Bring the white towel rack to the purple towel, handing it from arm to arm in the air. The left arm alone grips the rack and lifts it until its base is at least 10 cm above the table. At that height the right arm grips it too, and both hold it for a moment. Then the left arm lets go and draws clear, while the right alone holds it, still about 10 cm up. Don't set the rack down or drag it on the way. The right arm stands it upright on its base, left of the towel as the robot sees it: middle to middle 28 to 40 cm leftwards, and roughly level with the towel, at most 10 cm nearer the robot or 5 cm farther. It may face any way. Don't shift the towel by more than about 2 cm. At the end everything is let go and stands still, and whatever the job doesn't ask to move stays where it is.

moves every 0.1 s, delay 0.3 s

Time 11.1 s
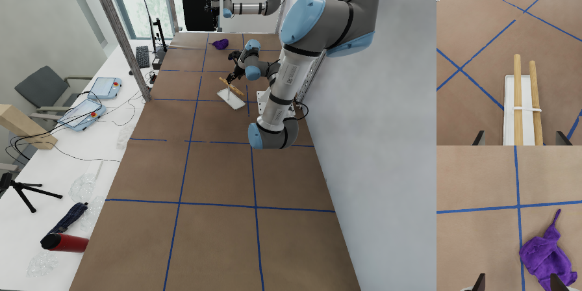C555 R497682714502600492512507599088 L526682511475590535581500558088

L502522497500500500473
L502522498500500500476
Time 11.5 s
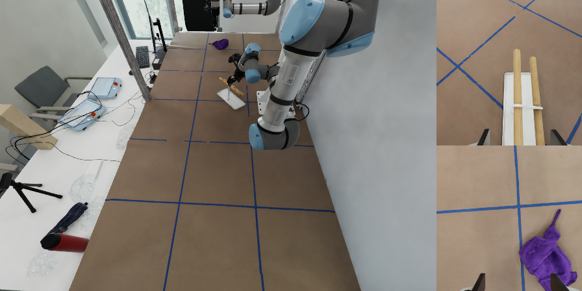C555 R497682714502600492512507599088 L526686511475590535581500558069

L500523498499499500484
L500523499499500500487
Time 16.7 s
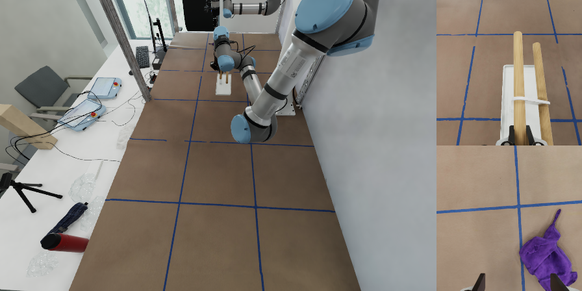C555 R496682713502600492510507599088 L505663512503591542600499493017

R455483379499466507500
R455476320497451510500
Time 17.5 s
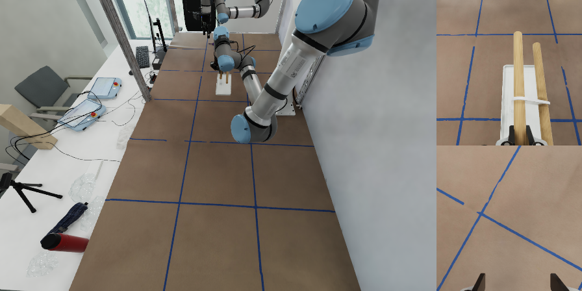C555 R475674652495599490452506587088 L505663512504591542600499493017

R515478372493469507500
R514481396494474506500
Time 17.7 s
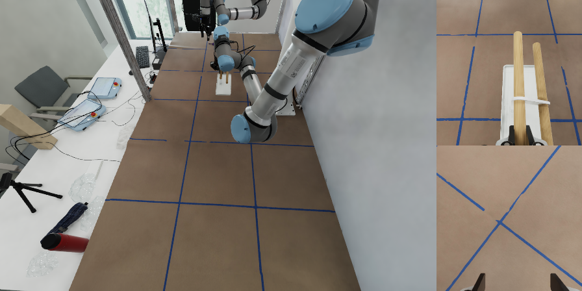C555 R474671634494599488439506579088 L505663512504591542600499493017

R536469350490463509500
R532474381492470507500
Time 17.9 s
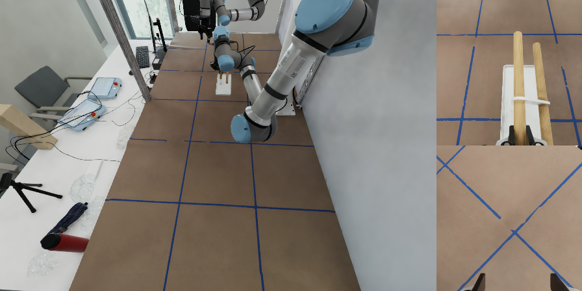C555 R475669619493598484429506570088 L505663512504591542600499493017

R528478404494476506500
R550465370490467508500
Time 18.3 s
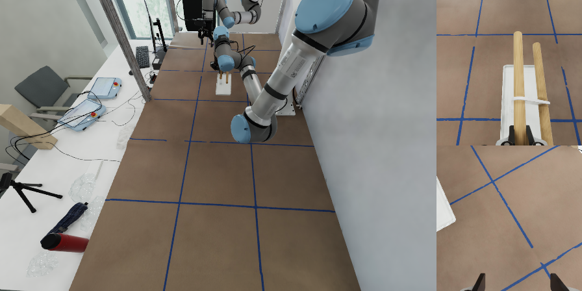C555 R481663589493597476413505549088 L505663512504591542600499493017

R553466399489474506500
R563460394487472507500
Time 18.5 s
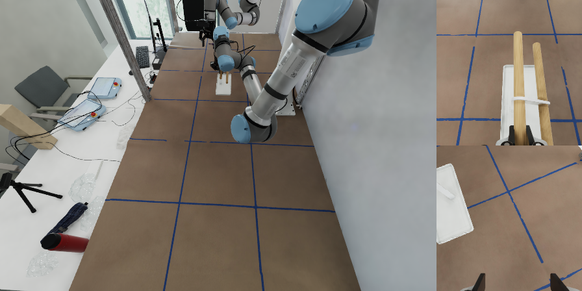C555 R486660576493596472408504539088 L505663512504591542600499493017

R556464413489476506500
R542472437492482505500
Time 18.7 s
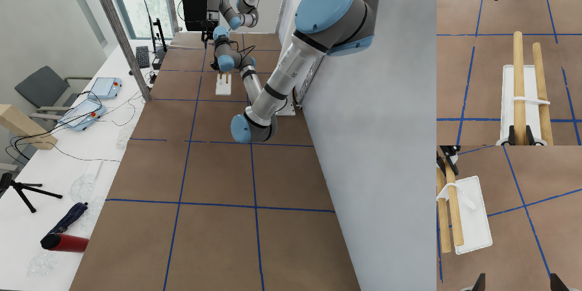C555 R493656562494594467404503526088 L505663512503591542600499493017

R528481460494488503500
R515489478497494502500
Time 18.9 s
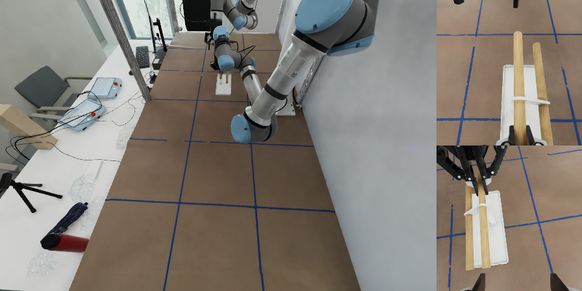C555 R500652550496592462401502516088 L505663512503591542600499493017

R508494489498497501500
R504496494
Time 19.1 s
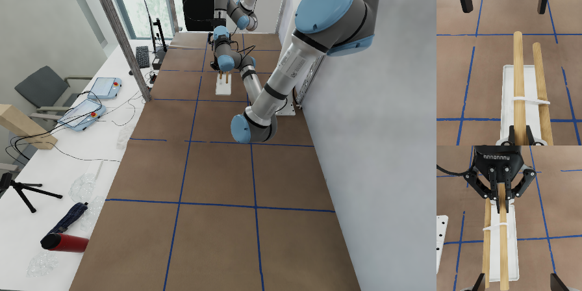C555 R505648543497591458400500508088 L505663512503591542600499493017

R502498497
R501498498
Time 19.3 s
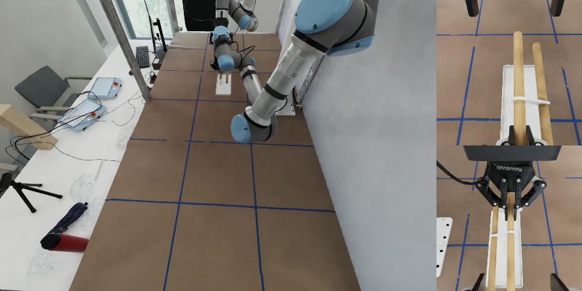C555 R506647541497590457400500506088 L505663512503591542600499493017

R500498499
hold
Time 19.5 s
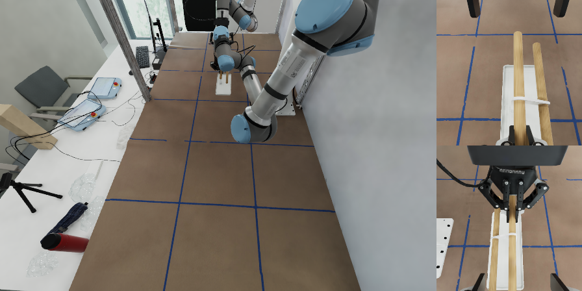C555 R507647540497590457400500506088 L505663512503591542600499493017

hold
R501503497
R501508495
R502513493
R502517492
R501520493501501500492
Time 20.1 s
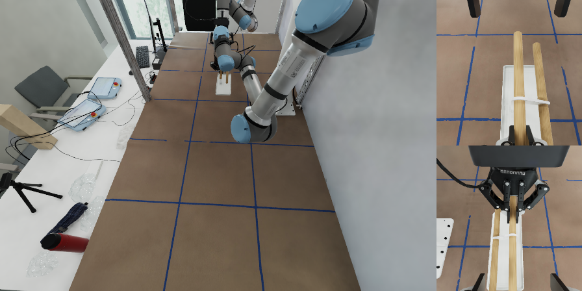C555 R507647540497590456400500506088 L505663512503591542600499493017

R501520493501501499492
R501521493501501499480
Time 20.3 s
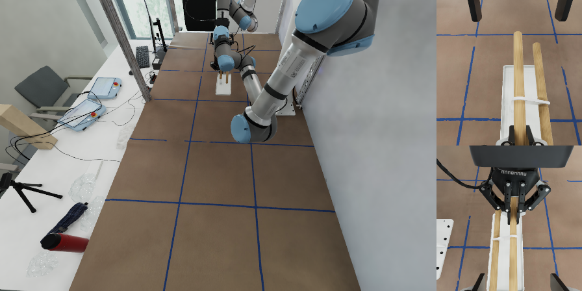C555 R507649539497590456400499506088 L505663512503591542600499493017

R501520492500500499480
R501516494500500500484
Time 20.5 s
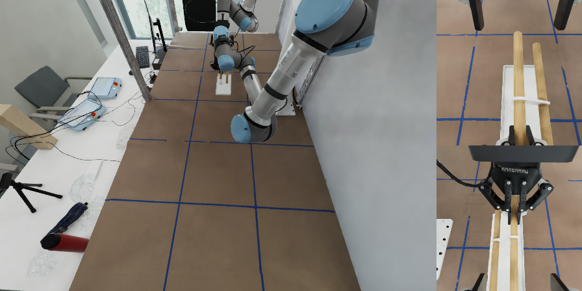C555 R507651538497590457400499506088 L505663512503591542600499493017

R501515494500500500475
R500515495500500500482
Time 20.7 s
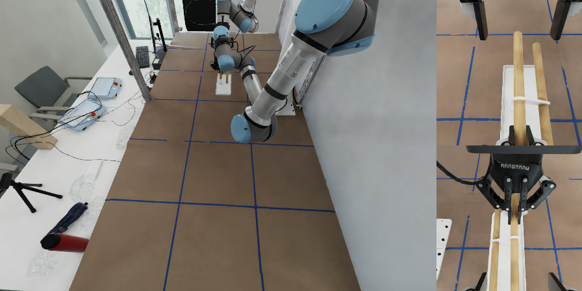C555 R507653537497590457400500506079 L505663512503591542600499493017

R500514495500500500487
R500514496500501500475
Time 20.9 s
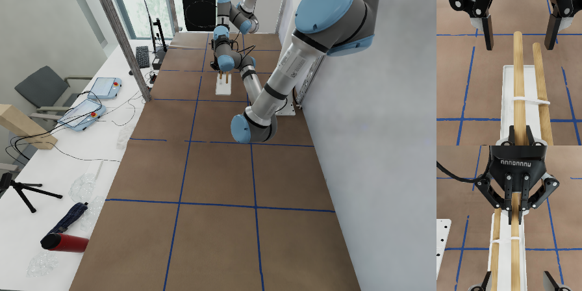C555 R507655536497590457400500506067 L505663512503591542600499493017

R500513496500501500483
R500512496500501500488
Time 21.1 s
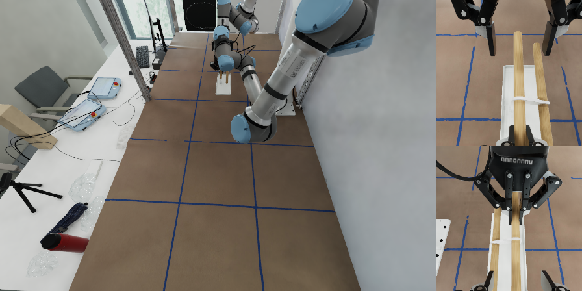C555 R507656535497590457400500506059 L505663512503591542600499493017

R500511496500500500488
R500510497500500500494
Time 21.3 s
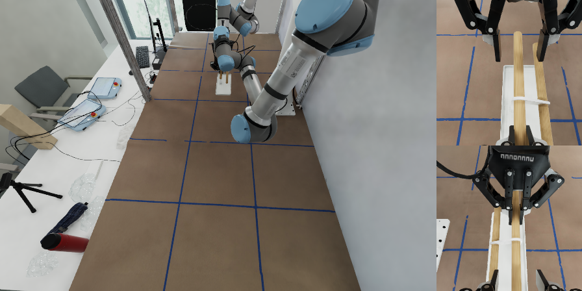C555 R507658535497590456400500506055 L505663512503591542600499493017

R500510497
R500509498
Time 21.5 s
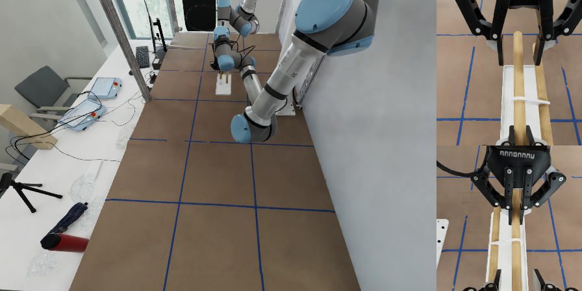C555 R507659534497590456400500506042 L505663512503591542600499493017

R500508498
R500508498
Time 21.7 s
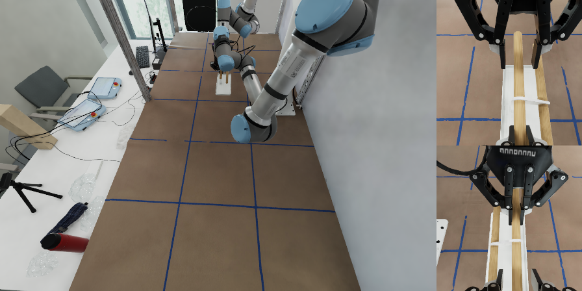C555 R507660534497590456400500506042 L505663512503591542600499493017

R500507498
R500506498
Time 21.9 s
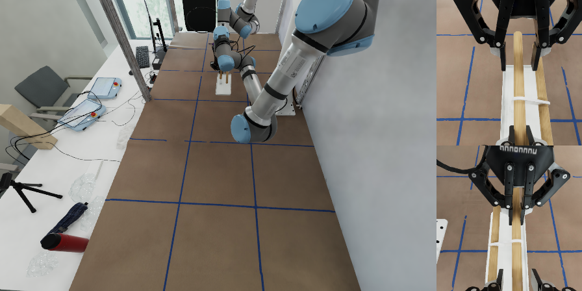C555 R507661533497590456400500506041 L505663512503591542600499493017

R500506499
R499506499
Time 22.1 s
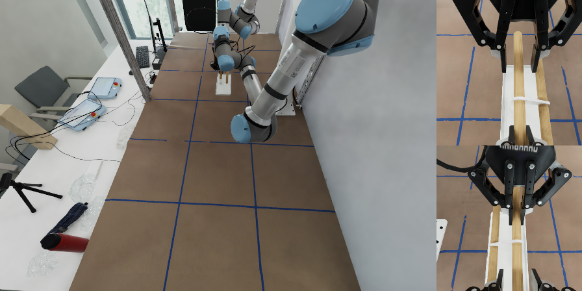C555 R507662533497590456400500506041 L505663512503591542600499493017

R499505499
R499505499
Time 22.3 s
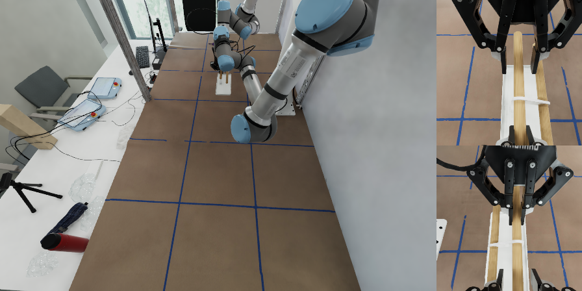C555 R507662533497590456400500506041 L505663512503591542600499493017

R500505499
R500505499
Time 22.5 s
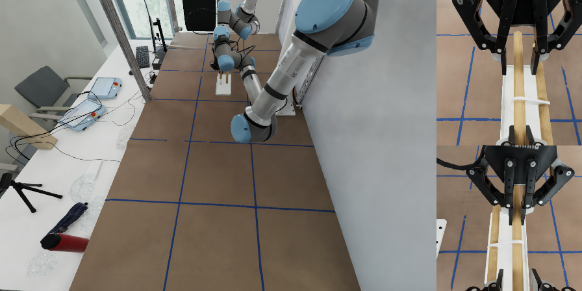C555 R507663533497590456400500506041 L505663512503591542600499493017

R500505498
R500505498
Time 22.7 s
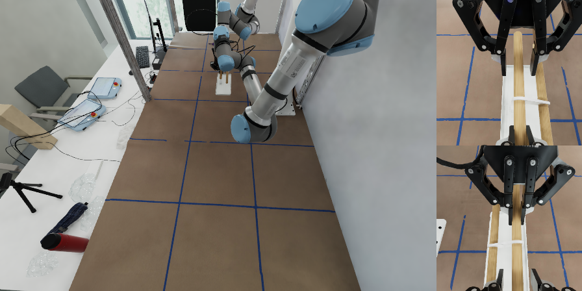C555 R507663533497590456400500506041 L505663512503591542600499493017

R500506499
R500504499
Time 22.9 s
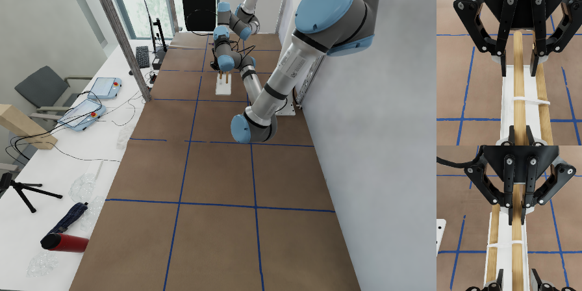C555 R507664532497590456400500506041 L505663512503591542600499493017

R500503499501500500460
R500502500501500500460
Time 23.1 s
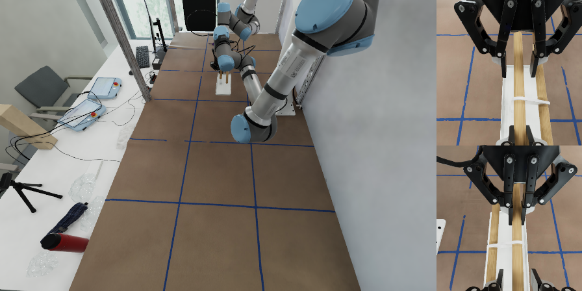C555 R507664532497590456400500506041 L505663512503591542600499493017

R500501500501500500460
hold
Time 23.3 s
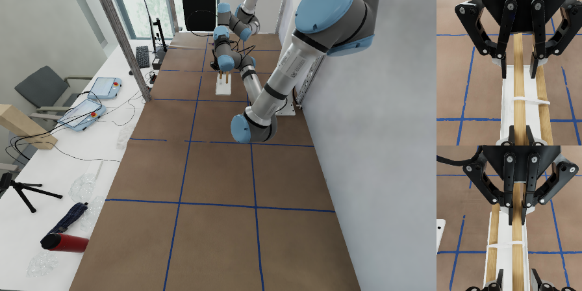C555 R507665532497590456400500506041 L505663512503591542600499493017

R500500500500500500469
R500500500500500500484
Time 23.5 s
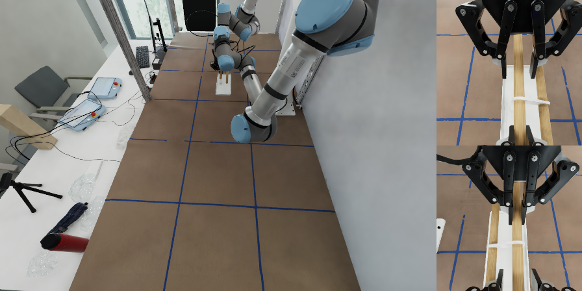C555 R507665532497590457400500506031 L505663512503591542600499493017

R500500500500500500484
R500500500500500500484
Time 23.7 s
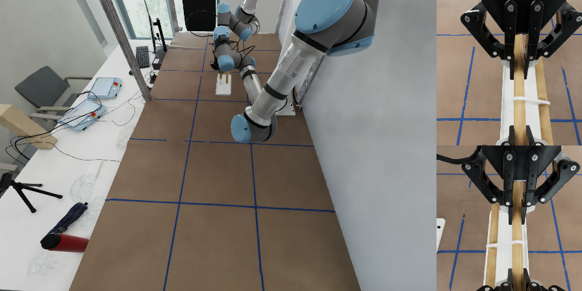C555 R507665532497590457400500506016 L505663512503591542600499493017

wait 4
L500500500500500500524
L500500500500500500524
L500500500500500500524
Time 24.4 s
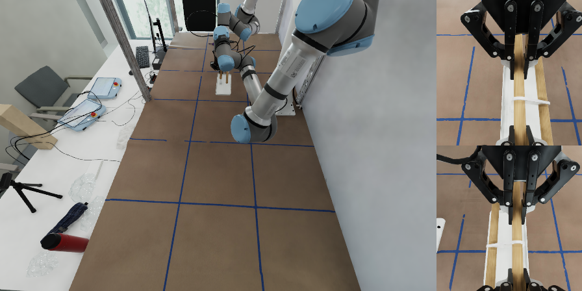C555 R507665532497590457400500506016 L505663512503591542600499493017

L500500500500500500524
L500493497500500500520
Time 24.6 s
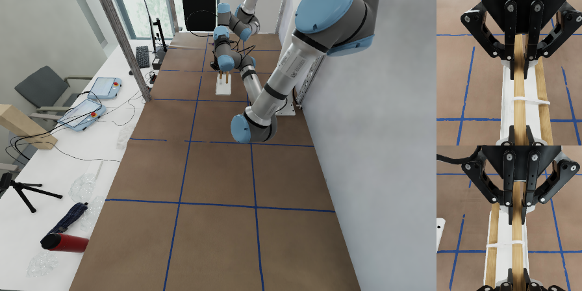C555 R507665532497590457400500506016 L505663512503591542600499493017

L500487494
L499471486500500500521
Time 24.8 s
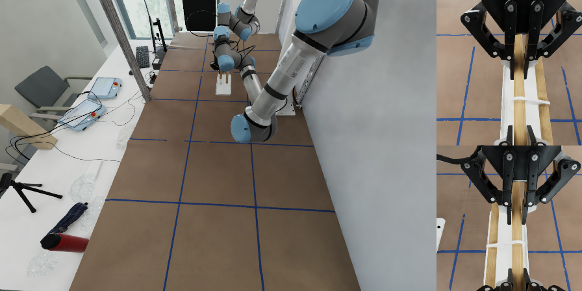C555 R507665532497590457400500506016 L505663512503591542600499493037

L499458480500500500521
L499442472500500500540
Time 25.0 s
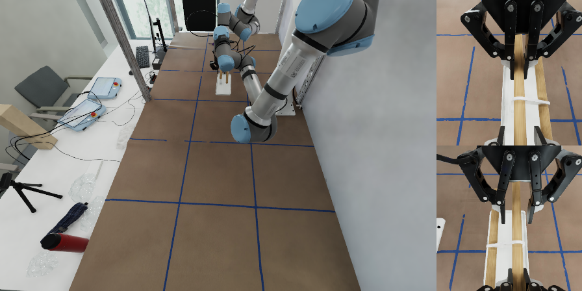C555 R507665532497590457400500506016 L505662512503591542600499493041

L499430467500500500540
L499421463500500500535
